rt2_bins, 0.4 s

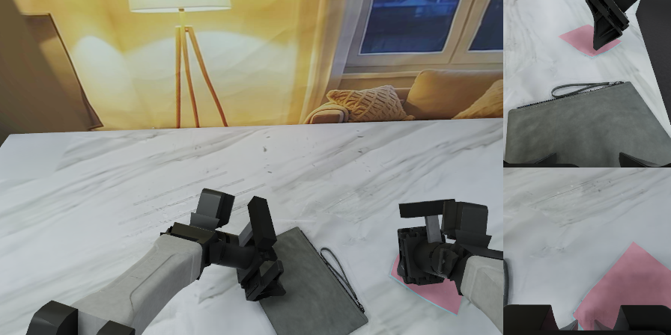R 459 -313 34, 63 9 -77, 11 -99 -3, 19. L 450 -48 52, 9 -85 -51, -99 -14 6, 74. Camera 102 -7 696, 71 0 -70, -2 -100 -2

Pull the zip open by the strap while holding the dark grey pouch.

0 141 167 128 127 127 149 190 133 109 122 128 127 128 0
